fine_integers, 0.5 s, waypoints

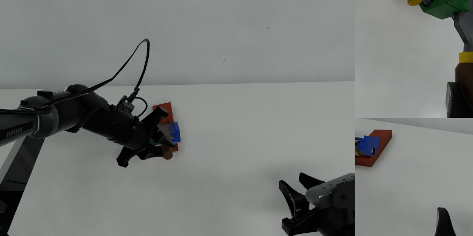R 259 -167 131, 89 30 -34, 32 -95 -1, 36. L 374 71 104, 17 -62 -77, 42 -66 62, 21. Camera 25 29 580, 67 2 -74, -2 -100 -5
25913,-16741,13070,-23992,-3831,-16748,3606,37353,7088,10427,23673,6135,182,2094

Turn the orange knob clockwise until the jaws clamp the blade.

25914,-16739,13065,-23993,-3822,-16751,3549,37266,7049,10365,23674,6126,191,3626
